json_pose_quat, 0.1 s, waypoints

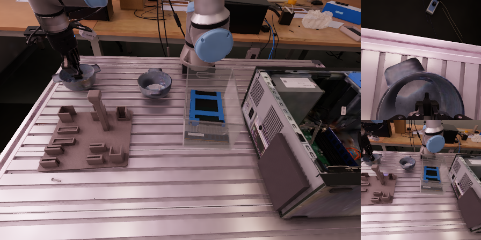R 137 -450 46, -12 -1 -99, -99 -11 12, 15. Camera 760 -126 466, -68 6 -73, 4 100 5
{"arm": {"position": [0.137, -0.450, 0.046], "rotation": [0.043, 0.744, -0.666, -0.039], "gripper": 0.015}}

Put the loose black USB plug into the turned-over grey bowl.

{"arm": {"position": [0.136, -0.451, 0.023], "rotation": [0.039, 0.743, -0.667, -0.038], "gripper": 0.003}}
